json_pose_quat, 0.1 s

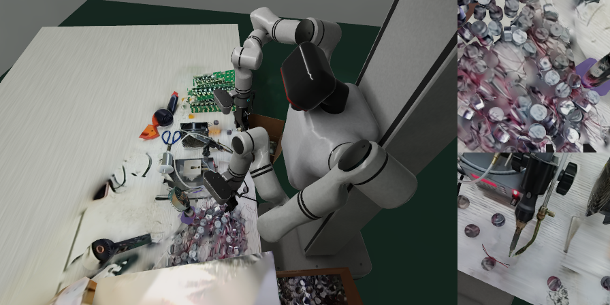R 197 -246 117, 0 0 -100, 44 -90 0, 38. L 270 71 81, 21 5 -98, 58 -81 8, 38. Camera 265 493 924, -2 -61 -79, -100 3 0
{"right": {"position": [0.197, -0.246, 0.117], "rotation": [0.000, 0.975, 0.224, 0.002], "gripper": 0.038}, "left": {"position": [0.270, 0.071, 0.081], "rotation": [0.009, 0.946, 0.307, 0.109], "gripper": 0.038}}

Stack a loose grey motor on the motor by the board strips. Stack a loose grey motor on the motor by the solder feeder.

{"right": {"position": [0.194, -0.246, 0.103], "rotation": [0.000, 0.964, 0.266, 0.001], "gripper": 0.037}, "left": {"position": [0.249, 0.046, 0.076], "rotation": [0.007, 0.934, 0.348, 0.081]}}
